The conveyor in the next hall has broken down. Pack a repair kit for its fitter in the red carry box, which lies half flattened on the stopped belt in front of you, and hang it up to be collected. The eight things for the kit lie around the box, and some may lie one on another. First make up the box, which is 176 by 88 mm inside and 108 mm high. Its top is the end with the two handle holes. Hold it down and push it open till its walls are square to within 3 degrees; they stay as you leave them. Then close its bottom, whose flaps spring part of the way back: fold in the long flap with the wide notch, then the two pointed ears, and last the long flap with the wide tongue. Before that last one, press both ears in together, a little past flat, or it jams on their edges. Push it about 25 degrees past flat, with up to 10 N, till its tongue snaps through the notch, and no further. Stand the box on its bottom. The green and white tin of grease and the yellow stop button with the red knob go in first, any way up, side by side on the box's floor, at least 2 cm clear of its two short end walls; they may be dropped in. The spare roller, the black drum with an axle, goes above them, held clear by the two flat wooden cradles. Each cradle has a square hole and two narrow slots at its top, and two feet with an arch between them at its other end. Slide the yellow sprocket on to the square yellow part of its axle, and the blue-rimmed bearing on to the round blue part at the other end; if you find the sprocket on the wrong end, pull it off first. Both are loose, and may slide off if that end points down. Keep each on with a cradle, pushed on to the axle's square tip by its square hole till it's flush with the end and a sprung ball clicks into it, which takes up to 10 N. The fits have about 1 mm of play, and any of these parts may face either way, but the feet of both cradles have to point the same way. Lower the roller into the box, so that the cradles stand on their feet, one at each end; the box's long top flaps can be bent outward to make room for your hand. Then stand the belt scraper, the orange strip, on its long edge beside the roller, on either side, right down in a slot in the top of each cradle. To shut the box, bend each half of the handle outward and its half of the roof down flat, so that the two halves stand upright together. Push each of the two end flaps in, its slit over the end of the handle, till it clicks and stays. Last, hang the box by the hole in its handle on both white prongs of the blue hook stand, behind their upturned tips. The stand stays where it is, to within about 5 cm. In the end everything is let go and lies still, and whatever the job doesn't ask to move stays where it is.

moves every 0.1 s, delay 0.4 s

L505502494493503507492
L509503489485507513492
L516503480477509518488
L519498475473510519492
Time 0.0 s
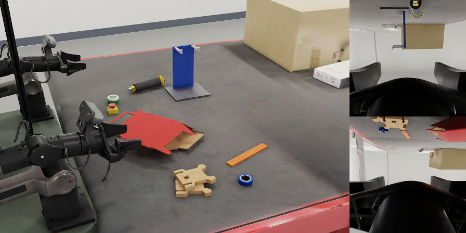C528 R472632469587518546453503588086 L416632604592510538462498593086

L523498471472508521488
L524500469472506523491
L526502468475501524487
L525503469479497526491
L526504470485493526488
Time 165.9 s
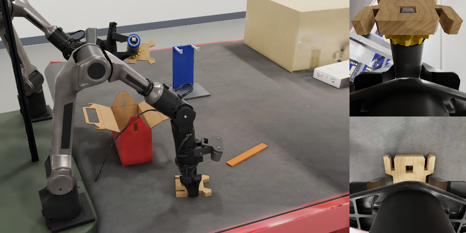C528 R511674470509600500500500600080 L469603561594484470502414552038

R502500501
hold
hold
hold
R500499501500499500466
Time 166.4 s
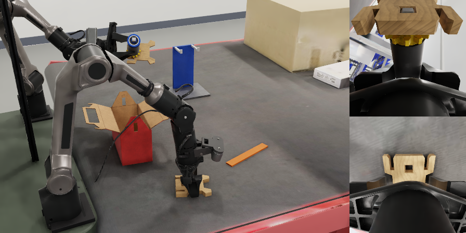C528 R512674470510599501500499600080 L469603561594484470502414552038

R500500500500499500466
R500500500500500500479
R500500500500500500489
R500500501500500500489
R500500500500500500489
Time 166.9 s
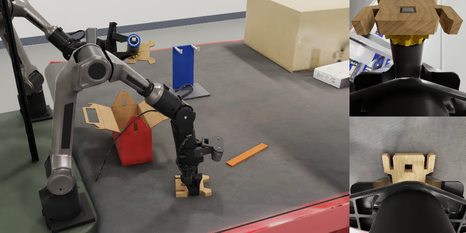C528 R512674471511599501500499600067 L469603561594484470502414552038

R500487500
R500476500
R499460509504501499490
R499450519508502497490
R495441534514504496490
R491437546518505496490
R487435553522505497490
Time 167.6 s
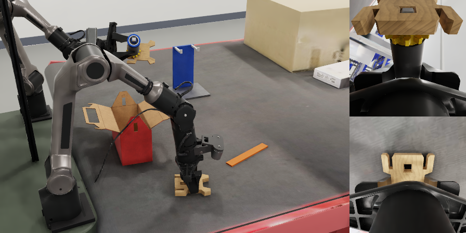C528 R512671470510599500500500600058 L469603561594484470502414552038

R484434557524505498490
R481434558526504499490
R479434559527503499490
R477434559527501500490
R474433559528500501490
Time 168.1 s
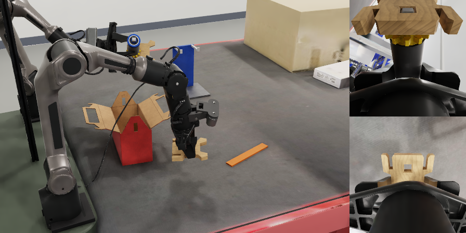C528 R509649484516597518504481598058 L469603561594484470502414552038

R471433558528499502490
R468432557529498503490
R465430556529496503490
R463429555529495504490
R461430552528493505490
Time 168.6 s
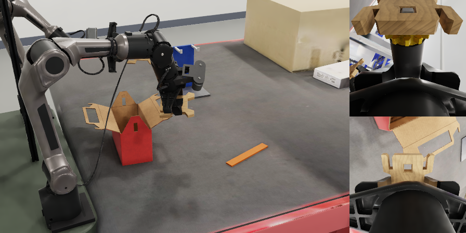C528 R501626505517587547505452587058 L469603561594484470502414552038

R459431549528493506490
R462439543524493506490
R465446538522494506490
R477466535516496504490
R486482535512499503490
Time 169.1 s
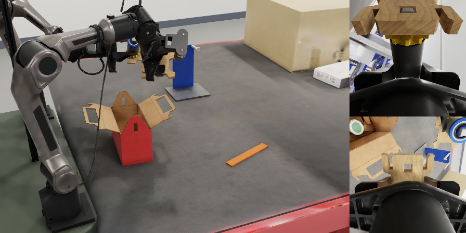C528 R488603525510569572502428569058 L469603561594484470502414552038

R495487526510501502490
R501487518509502502490
R502487511508502502490
R502486509507502502490
R501486509507502502490
